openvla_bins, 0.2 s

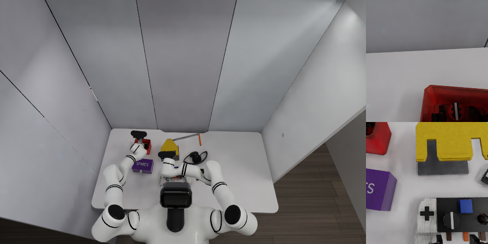R -80 338 1266, -2 39 92, 100 -4 4, 45. L -298 163 1436, -13 2 99, 99 8 12, 40. Camera 1337, 1 -57 -82

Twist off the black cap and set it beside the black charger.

127 118 144 128 128 128 183 127 127 127 128 129 127 174
